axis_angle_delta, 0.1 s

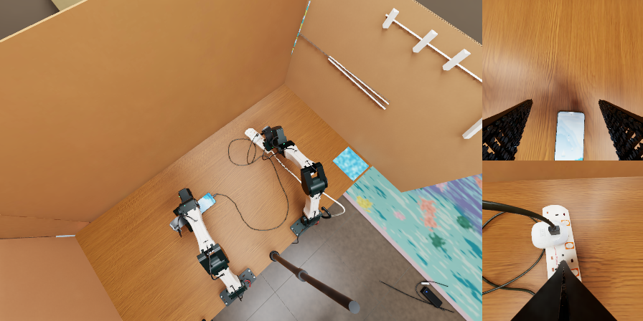R 505 -389 74, 62 -2 -78, -5 -100 -1, 0. L 427 263 114, 4 51 -86, 100 6 8, 96. Camera 200 76 1299, 23 -21 -95, -65 -76 1

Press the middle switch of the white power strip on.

right position: 1.4 -0.2 -0.3; rotation: -0.16 -0.95 0.28 3.1
left position: 0.0 0.0 0.0; gripper: 9.6
